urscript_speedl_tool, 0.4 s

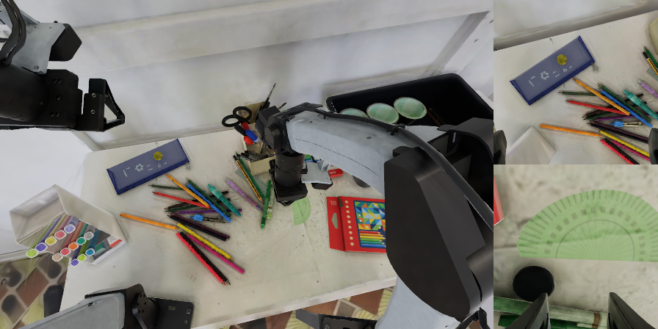R 74 531 224, 3 99 -10, 14 -10 -98, 41. L -258 246 239, 3 88 48, 100 0 -7, 98. Camera 567, -4 86 51, 100 4 0

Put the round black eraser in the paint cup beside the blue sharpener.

speedl(in_tool([0.001, 0.000, 0.028, -0.01, 0.01, 0.00]), a=5) # right
rq_move(151) # right
speedl(in_tool([0.000, 0.000, 0.000, 0.00, 0.00, 0.00]), a=5) # left
rq_move(0) # left
